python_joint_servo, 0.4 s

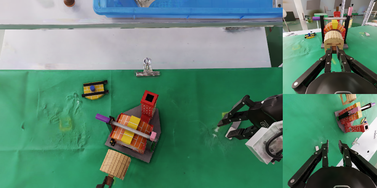R joints 119 -45 -81 57 -68 -90 -37, 413 -186 198, 0 46 -89, 62 70 36, 31. L joints -1 64 53 -68 -43 62 117, 291 97 68, 92 -34 -18, -34 -94 2, 14. Camera 249 10 891, 33 1 -94, 2 -100 0
right.servo_j([2.084, -0.792, -1.411, 0.999, -1.191, -1.566, -0.649])
right.gripper.move(0.031)
left.servo_j([-0.024, 1.116, 0.934, -1.184, -0.751, 1.084, 2.043])
left.gripper.move(0.014)

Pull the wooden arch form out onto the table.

right.gripper.move(0.032)
left.servo_j([-0.066, 0.989, 0.896, -1.067, -0.812, 1.171, 1.838])
left.gripper.move(0.000)
